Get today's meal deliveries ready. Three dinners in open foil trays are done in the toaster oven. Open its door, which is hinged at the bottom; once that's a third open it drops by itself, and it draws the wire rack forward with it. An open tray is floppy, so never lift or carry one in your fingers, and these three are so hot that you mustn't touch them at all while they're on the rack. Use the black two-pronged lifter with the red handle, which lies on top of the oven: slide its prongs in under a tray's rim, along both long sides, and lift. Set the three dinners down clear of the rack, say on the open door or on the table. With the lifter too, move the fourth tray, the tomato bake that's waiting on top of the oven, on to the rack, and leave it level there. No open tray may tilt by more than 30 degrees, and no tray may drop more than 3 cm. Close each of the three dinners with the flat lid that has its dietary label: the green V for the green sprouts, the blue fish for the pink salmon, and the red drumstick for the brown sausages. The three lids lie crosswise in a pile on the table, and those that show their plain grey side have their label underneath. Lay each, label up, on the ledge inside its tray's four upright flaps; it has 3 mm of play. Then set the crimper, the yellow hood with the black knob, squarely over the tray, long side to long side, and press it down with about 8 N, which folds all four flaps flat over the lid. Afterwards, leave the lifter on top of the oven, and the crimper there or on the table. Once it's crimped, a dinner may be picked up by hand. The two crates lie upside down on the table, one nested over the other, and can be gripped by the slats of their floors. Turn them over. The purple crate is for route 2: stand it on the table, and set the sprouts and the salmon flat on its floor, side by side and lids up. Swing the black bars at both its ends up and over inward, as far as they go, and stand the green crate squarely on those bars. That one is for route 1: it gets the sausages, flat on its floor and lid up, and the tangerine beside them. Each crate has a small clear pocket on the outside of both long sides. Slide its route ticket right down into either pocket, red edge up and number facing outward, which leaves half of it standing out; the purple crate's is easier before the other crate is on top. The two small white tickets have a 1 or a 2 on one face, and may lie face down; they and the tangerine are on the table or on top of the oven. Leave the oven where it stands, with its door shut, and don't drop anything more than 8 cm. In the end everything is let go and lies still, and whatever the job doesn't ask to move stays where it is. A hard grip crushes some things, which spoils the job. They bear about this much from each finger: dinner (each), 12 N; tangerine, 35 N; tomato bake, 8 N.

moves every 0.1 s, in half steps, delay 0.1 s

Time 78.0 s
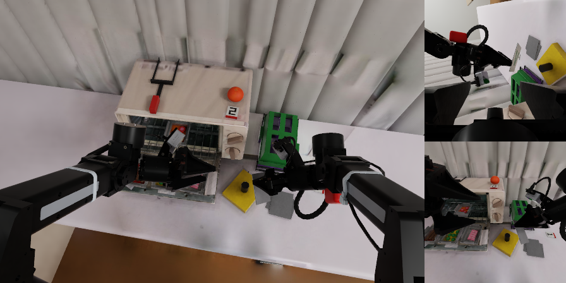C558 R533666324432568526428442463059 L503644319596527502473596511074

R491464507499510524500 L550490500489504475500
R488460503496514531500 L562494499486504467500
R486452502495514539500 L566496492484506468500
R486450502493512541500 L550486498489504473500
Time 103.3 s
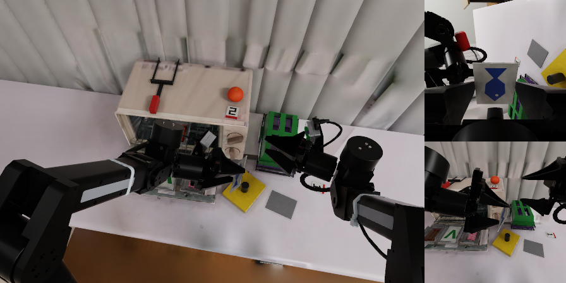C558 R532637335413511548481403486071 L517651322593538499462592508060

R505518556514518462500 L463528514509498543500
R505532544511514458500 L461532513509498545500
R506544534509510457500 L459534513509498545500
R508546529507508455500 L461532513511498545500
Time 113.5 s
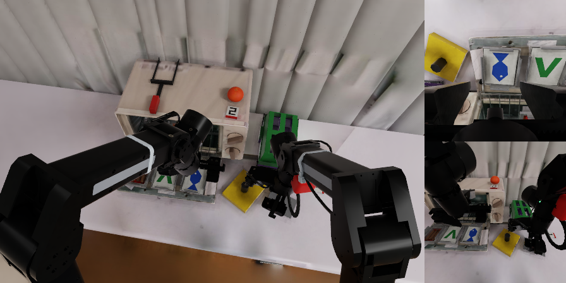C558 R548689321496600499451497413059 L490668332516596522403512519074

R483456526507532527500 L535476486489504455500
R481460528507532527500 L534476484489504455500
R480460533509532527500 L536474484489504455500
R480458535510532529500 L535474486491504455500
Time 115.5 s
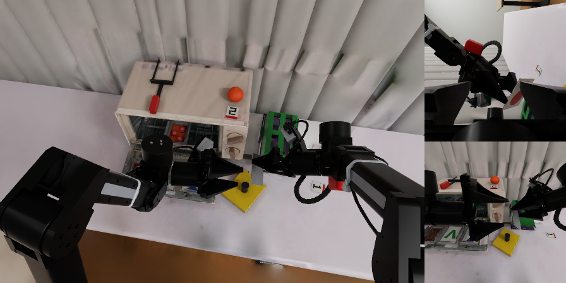C558 R531657332419551529442422475059 L519646319600506497494600499074

R489448495495510539500 L501486492501502492500
R491452491495508539500 L499496494
R492454487492506537500 L499500494
R492456481490504537500 L500500496
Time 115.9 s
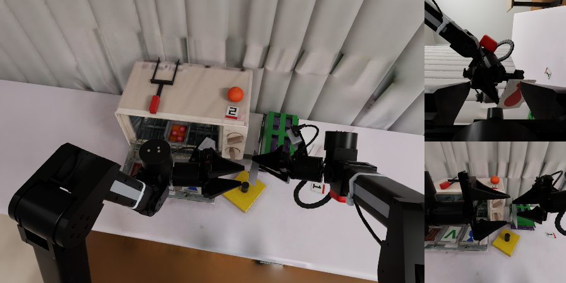C558 R528651329410532531463408486059 L519644318600500496500600498074

R491458479492502535500 L500500496
R497466490499502522500
R499470492500500516500
R499476490498500516500
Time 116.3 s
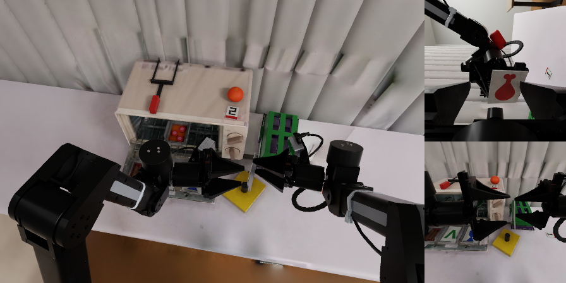C558 R526646325406516530482402494059 L519644318600500496500600498074

R499480488498500516500
R499480492499502512500
R502480496503502508500
R502482496503502508500
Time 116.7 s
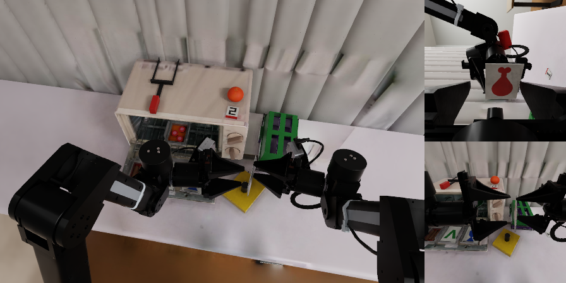C558 R526645322404508529492400500059 L519643318600500496500600498074

R501484494501502510500
R499482492501502510500
R502480496505502507500
R502482502506502503500
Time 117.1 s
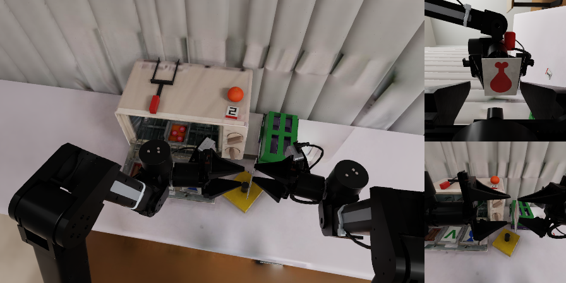C558 R525644320404503528498400504059 L519644318600500496500600499074

R502486504506504501500
R503488506506504499500
R503488508508504499500
R503488508508504499500
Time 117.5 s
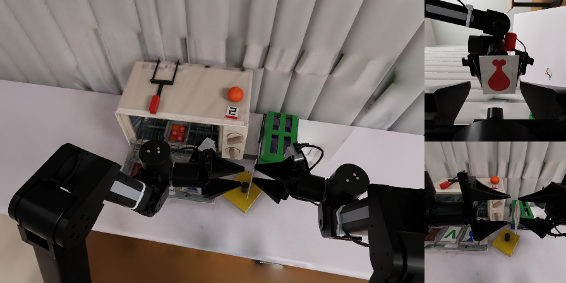C558 R525643319404502527500400505059 L519644318600500496500600499074

R503490508508504499500
R503492506506504499500
R500496504
hold
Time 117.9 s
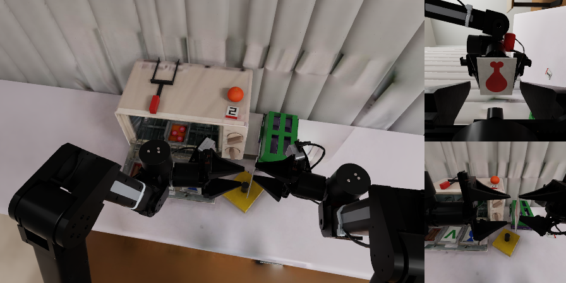C558 R526642320404501529499400502059 L519644318600500496500600499074

hold
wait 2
L508500499
L516500498
L518498500
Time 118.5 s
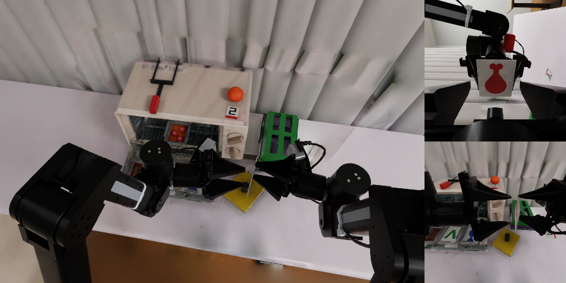C558 R526642320404501529499400501059 L520644317600500495500600499074

L512498503
L512500503
L515502504
L517502504
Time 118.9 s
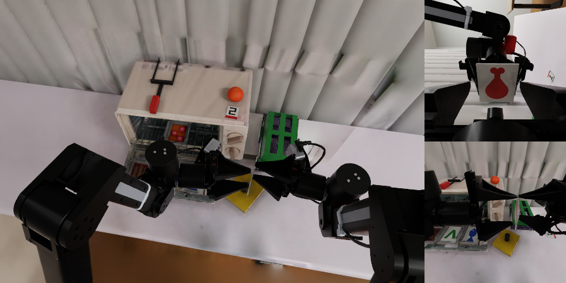C558 R525642320404501529499400501059 L523643316600500495500600499074

L513502505
L506502503
L502502504
hold
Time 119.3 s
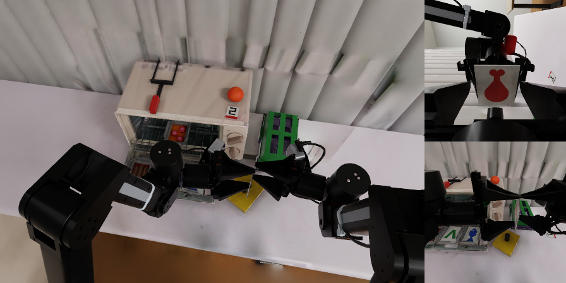C558 R525642320404501529499400501059 L525643316600500495500600499074

hold
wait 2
L500500502498500502492
L500500502498500502492
L500500500500500500484
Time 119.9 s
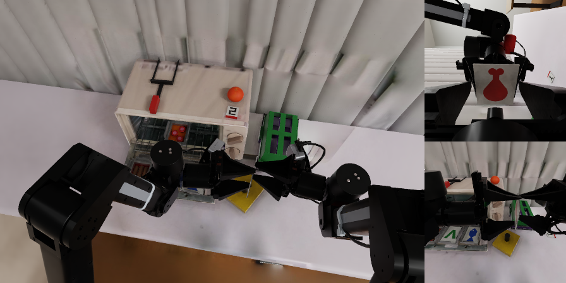C558 R525642320404501529499400501059 L525644317600501495499600498069

L498498500502500500486
L500498500502500500492
L500498500502500500494
L500498500500500500494
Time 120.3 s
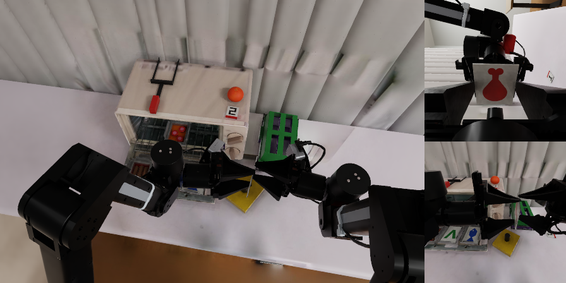C558 R525642320404501529499400501059 L525644317600501495499600498060

L500498500500500500494
L500498500500500500504
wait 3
R500502498500500500514
R500502498500500500512
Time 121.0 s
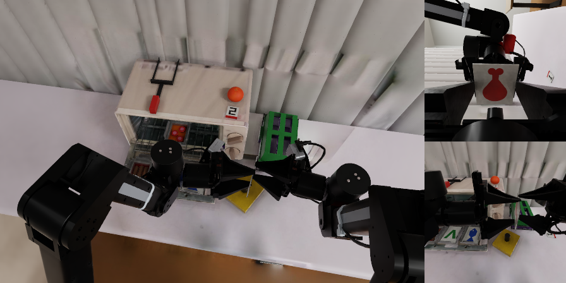C558 R525642320404501529499400501061 L525644317600501495499600498060

R500500500500500500508
hold
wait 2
R524498499 L488506503501500506500
R546498499500502498500 L475510507504498514500
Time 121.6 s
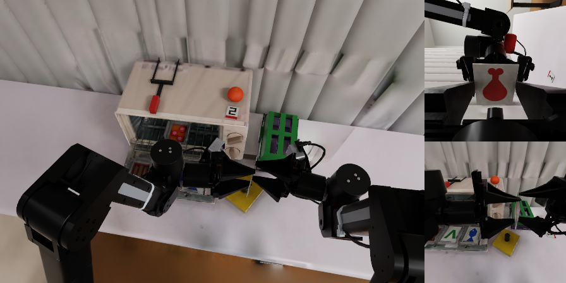C558 R526642320404501529499400501071 L525643317600501496499600499060

R544494529500512496500 L463516510505498522500
R527488557500518496500 L459522509505500526500
R519488574500522496500 L457526509505500528500
R515492577499524494500 L457526507505500528500
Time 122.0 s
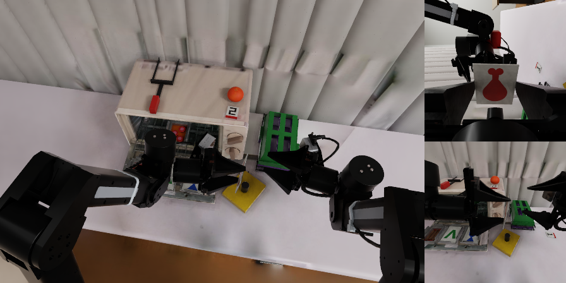C558 R533641327407503537497400501071 L518645320599514498486599502060

R511494577499526492500 L456526505505500528500
R510494579499526492500 L457524507505500528500
R507496556499518494500 L468518504504500520500
R507502556499518490460 L466518504505500522500
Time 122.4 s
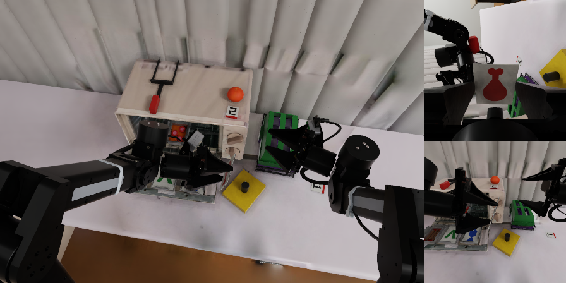C558 R535639341414507550493400501071 L511649322595530499470595505060

R508510566496520484460 L459520509505500526500
R511510571496524482474 L453520510505498528500
R512522569493524477493 L445524509506498532500
R515532573492524471500 L439526511508498535500
